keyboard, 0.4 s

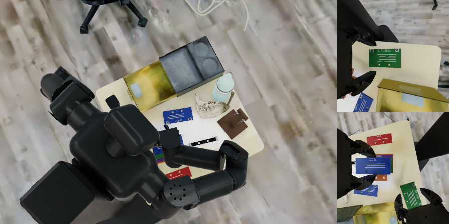R -3 1896 230, 0 100 0, -24 0 97, 64. L -187 1953 316, 0 100 0, 84 0 54, 92. Camera 1981, 0 98 20, 100 0 0

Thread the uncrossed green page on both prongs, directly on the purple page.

R> a1 f10 x12
